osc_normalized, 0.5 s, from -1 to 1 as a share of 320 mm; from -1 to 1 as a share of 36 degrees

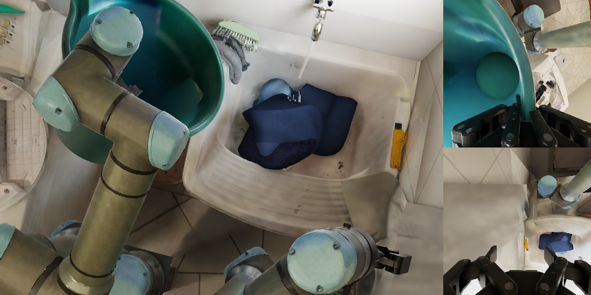R 174 -233 875, 18 -37 -91, 6 93 -36, 88. L 325 336 760, -18 35 -92, -82 46 33, 5. Camera 78 -9 1895, 19 5 -98, 25 -97 0

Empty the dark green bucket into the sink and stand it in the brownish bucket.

[0.000, 0.000, 0.000, 0.000, 0.000, 0.000, -1.00, 0.003, -0.004, -0.008, 0.006, -0.010, 0.008, 1.00]
